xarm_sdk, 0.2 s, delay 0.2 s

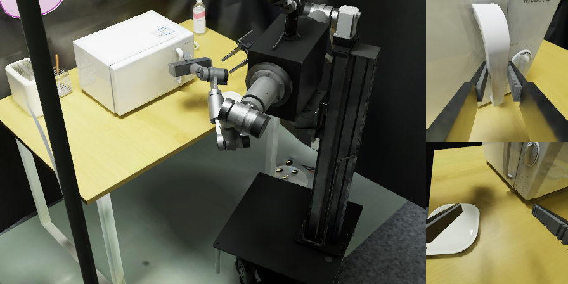R 437 -281 122, 62 61 -50, 70 -71 1, 92. L 596 -162 161, 68 -64 -36, -69 -72 0, 22. Base. Head -8 42. Camera -420 1586 1377, 34 -69 -63, -90 -45 0
right.set_servo_cartesian([436.5, -281.5, 122.5, 179.3, -60.1, 45.3])
right.set_gripper_position(848)
left.set_servo_cartesian([596.1, -161.6, 160.9, -179.4, -69.1, -44.2])
left.set_gripper_position(201)
base.move(0.0, 0.0, 0.0)
head.move(-7.9, 41.9)

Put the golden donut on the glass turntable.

right.set_servo_cartesian([436.5, -281.6, 122.4, 179.1, -60.1, 45.4])
right.set_gripper_position(849)
left.set_servo_cartesian([599.0, -164.2, 160.3, -180.6, -69.0, -42.3])
left.set_gripper_position(175)
